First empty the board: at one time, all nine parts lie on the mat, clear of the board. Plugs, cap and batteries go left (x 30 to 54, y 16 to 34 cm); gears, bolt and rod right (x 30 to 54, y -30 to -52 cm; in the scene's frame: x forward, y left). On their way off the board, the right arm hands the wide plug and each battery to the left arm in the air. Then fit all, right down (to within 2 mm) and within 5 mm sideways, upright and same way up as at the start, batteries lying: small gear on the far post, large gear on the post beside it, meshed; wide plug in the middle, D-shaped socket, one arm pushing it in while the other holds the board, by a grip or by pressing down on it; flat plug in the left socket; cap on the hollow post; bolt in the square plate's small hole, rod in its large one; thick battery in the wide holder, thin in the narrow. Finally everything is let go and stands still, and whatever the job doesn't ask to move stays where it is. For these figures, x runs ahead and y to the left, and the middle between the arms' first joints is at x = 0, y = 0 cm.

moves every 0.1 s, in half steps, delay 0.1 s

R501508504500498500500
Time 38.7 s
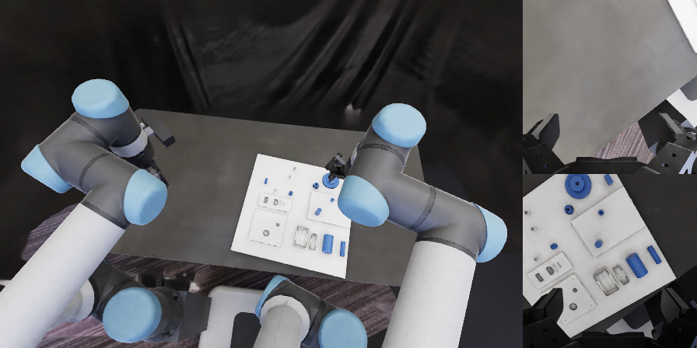C564 R558663318500600502570502428085 L434666328500600497568498427085

R505534517500490500500
R508570530500480500500
R508608540498470500500
R504636542498464500500
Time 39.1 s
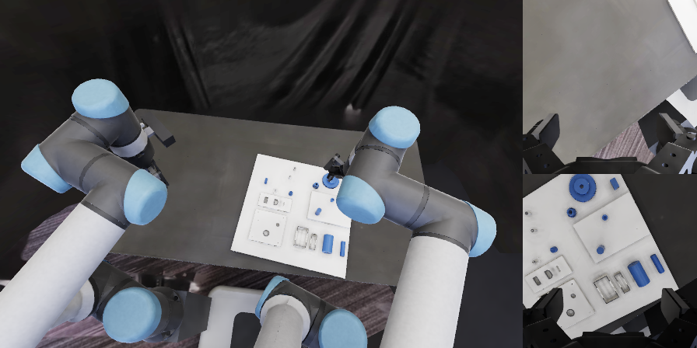C564 R559670322500600503575502434085 L434666328500600497568498427085

R497654536496458499500
R489662524496456499500
R482658511496456499500
R478646498496460501500
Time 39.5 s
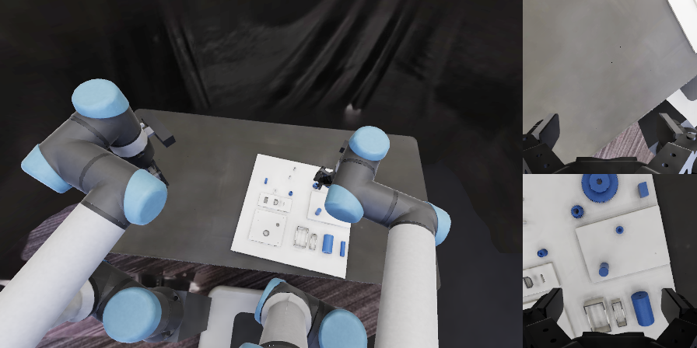C564 R559697329500600502589500455085 L434666328500600497568498427085

R476626487496464501500
R479598484498472502500
R485562485498482500500
R492530490498492500500
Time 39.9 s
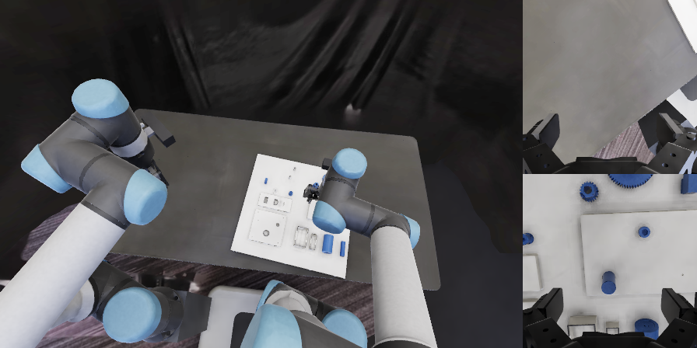C564 R556717328500600501597500474085 L434666328500600497568498427085

R495512493
R495508493
R495506493
R497506493
R497506493
R497506495
R497506493
R497504493
R497504493
R497504495
R499504496
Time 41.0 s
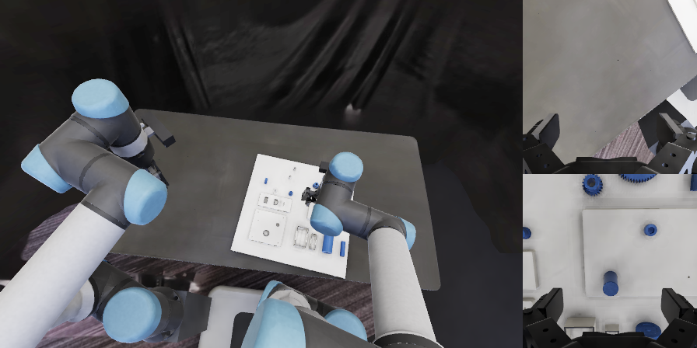C564 R555719327500600500597500476085 L434666328500600497568498427085

R499504496
R499504496
R497504495
R497504495
R498502498
R498502498
R498502498
R499504496
R499504496
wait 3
R498510500500500500460
R498520500500500500460
R498528500500500500460
R500528498500500502463
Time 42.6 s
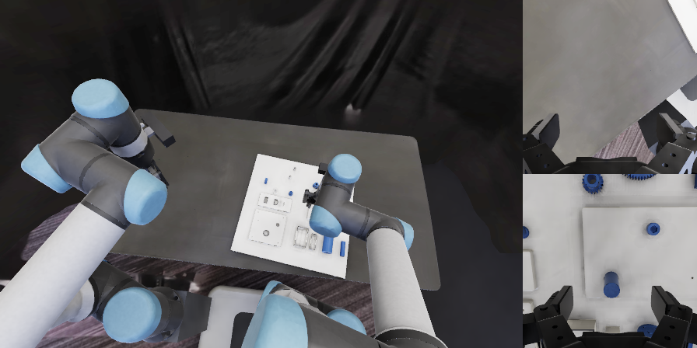C564 R555721327500600500597500476061 L434666328500600497568498427085

R500528498500500502478
R500528498500500500489
R498522500
R498514500
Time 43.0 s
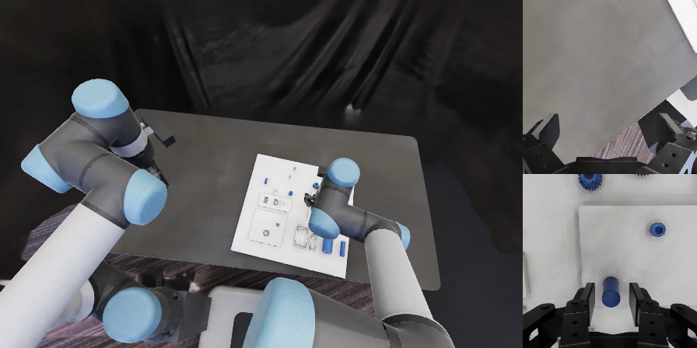C564 R555726327500600500597500476031 L434666328500600497568498427085

R498506500500500502469
R498502498500500502469
R498500498500500500470
R498498498498500500485
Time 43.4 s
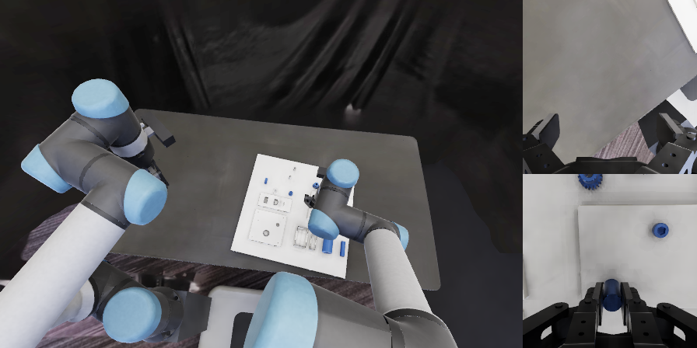C564 R555727327500600500597500476015 L434666328500600497568498427085

R500492500500500500485
R500484500500500500485
R500476500
R500470500
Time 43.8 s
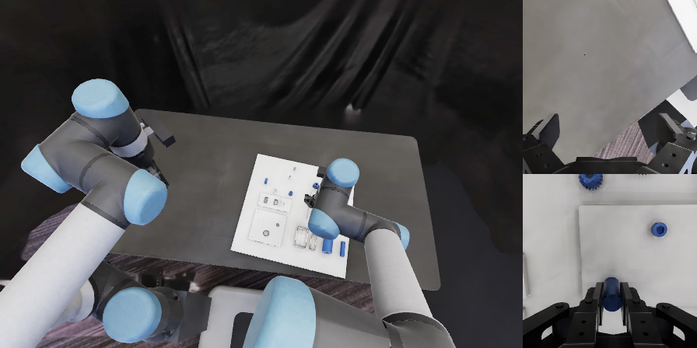C564 R555726327500600500597500476015 L434666328500600497568498427085

R500444500
R500420502
R502412502
R502424502
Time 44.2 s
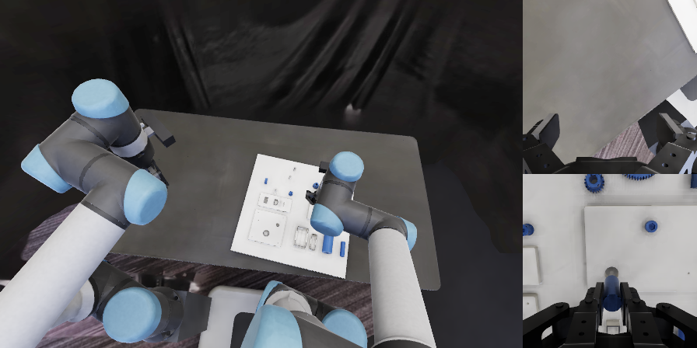C564 R555716326500600500597500476015 L434666328500600497568498427085

R502456502
R501478504
R502496502
R500496502
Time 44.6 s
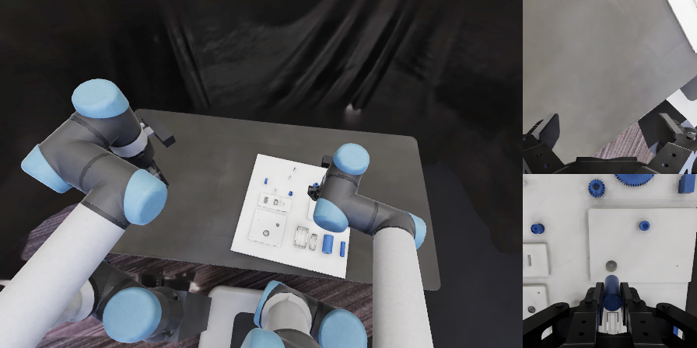C564 R555709327500600500597500476015 L434666328500600497568498427085

R500496502
R500496502
R502496502
R502496502
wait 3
R514504501
R549520497
R597540493
R639560478498502502490
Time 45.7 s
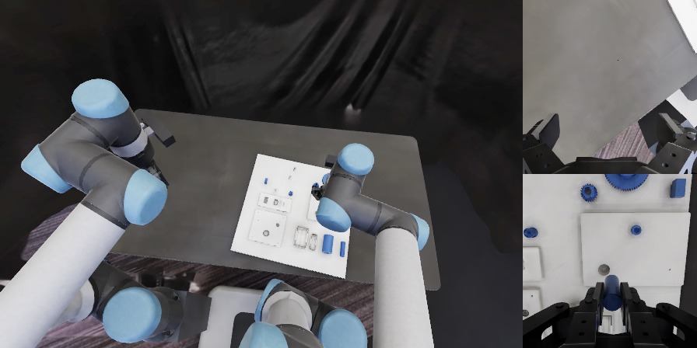C564 R560710327500600501597500476015 L434666328500600497568498427085

R661570460
R660574442498504502490
R642568432
R611556434498504502490
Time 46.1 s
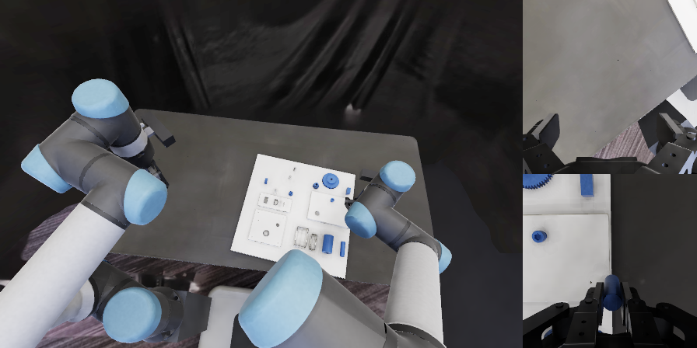C564 R588721320500600500597500475015 L434666328500600497568498427085

R569538450
R530520473
R504510491
R496506497
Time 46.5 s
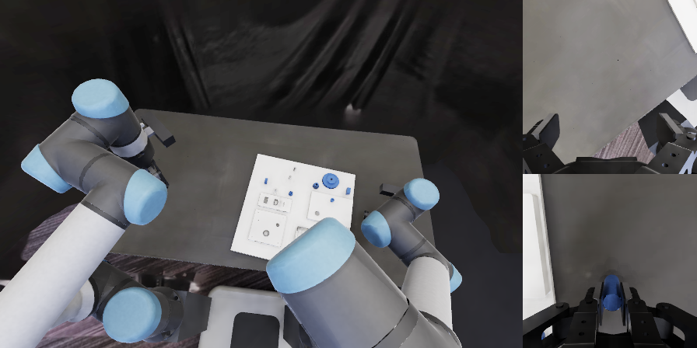C564 R600726313500600499596500474015 L434666328500600497568498427085

R496506497
R496506497
R496506497
R496506497
R494504497
R494504497
R496504499
R498504500
R498504500
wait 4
R498502500
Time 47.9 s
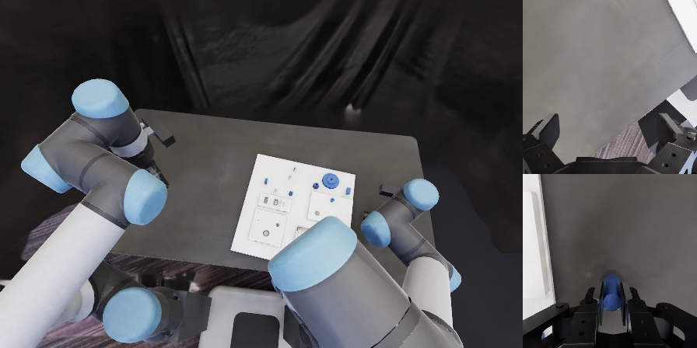C564 R600727312500600499596500474015 L434666328500600497568498427085

R498504500
R498506500
R500506498
R500506500
R500506500
R498504500500500500514
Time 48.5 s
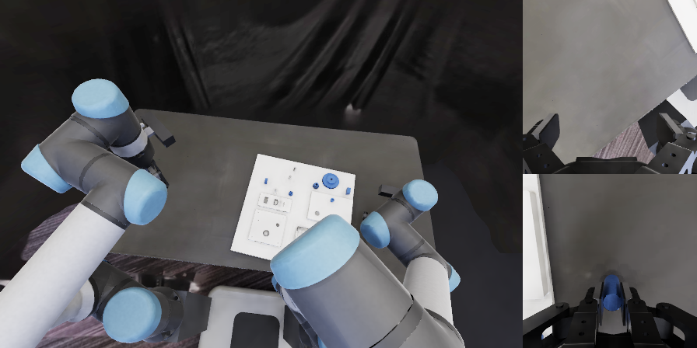C564 R600728312500600499596500474015 L434666328500600497568498427085

R498502498500500500514
R500500498500500500514
R500498500500500500506
R500482500
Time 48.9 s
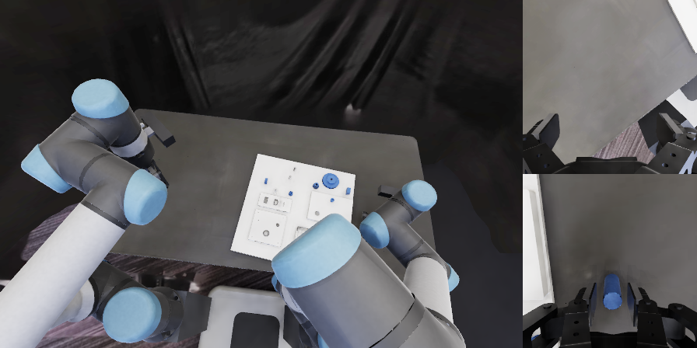C564 R600729312499600499596500474029 L434666328500600497568498427085

R500464500
R504454501
R504454503
R504472503
